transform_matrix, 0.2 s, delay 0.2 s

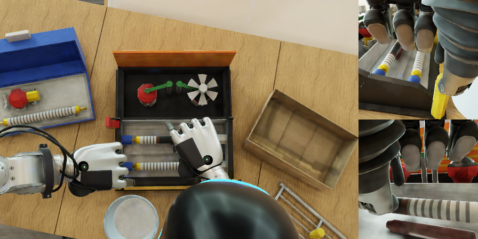R 241 26 77, 20 42 -88, -83 -40 -39, 23, tips -11 -87 136, -12 -123 137, 0 -89 87, 13 -92 84, 29 -94 79. L 144 116 101, -15 -15 -98, 35 -93 9, 29, tips -8 84 143, -10 125 145, 3 86 87, 16 91 87, 32 92 84. Camera 149 27 879, 16 0 -99, 18 -98 3
right matrix: 0.519 -0.830 0.205 0.241 -0.812 -0.404 0.422 0.026 -0.268 -0.385 -0.883 0.077; gripper: 0.023; thumb: -0.011 -0.087 0.136; index: -0.012 -0.123 0.137; middle: 0.000 -0.089 0.087; ring: 0.013 -0.092 0.084; little: 0.029 -0.094 0.079
left matrix: 0.925 0.348 -0.152 0.144 0.326 -0.933 -0.151 0.116 -0.194 0.091 -0.977 0.101; gripper: 0.029; thumb: -0.008 0.084 0.143; index: -0.010 0.125 0.145; middle: 0.003 0.086 0.087; ring: 0.016 0.091 0.087; little: 0.032 0.092 0.084

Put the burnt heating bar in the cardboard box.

right matrix: 0.520 -0.831 0.199 0.241 -0.810 -0.406 0.424 0.025 -0.271 -0.381 -0.884 0.061; gripper: 0.020
left matrix: 0.921 0.350 -0.173 0.138 0.322 -0.932 -0.167 0.113 -0.220 0.098 -0.971 0.086; thumb: -0.008 0.085 0.142; index: -0.009 0.125 0.145
